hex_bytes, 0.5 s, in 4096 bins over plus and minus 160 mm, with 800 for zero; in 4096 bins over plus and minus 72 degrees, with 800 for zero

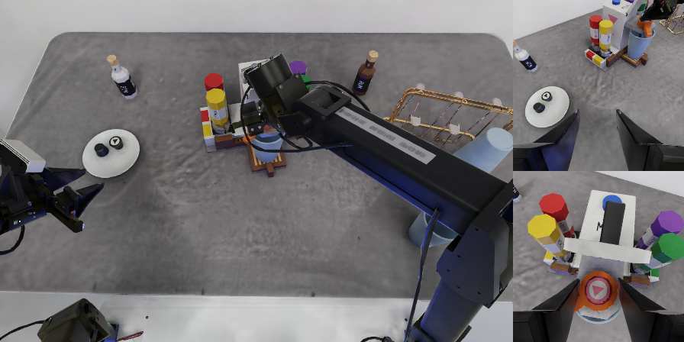R 14 550 418, -20 76 62, 94 -2 34, 42. L -292 501 240, 45 61 65, 82 0 -57, 43. Camera 726, -1 89 46, 100 1 0

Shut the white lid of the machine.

7F87E06648247FE7DA8DF80080080080080080089F
